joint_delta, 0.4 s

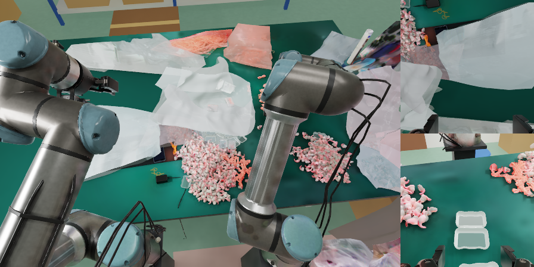R joints 69 -47 77 -71 -97 -6, 498 -332 44, -74 16 -65, 21 98 0, 68. L joints 72 -127 112 -103 -81 -14, 373 309 436, 49 0 -87, 2 100 1, 87. Camera -114 24 934, 55 -1 -83, -4 -100 -2

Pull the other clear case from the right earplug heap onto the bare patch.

R505522412565503504499
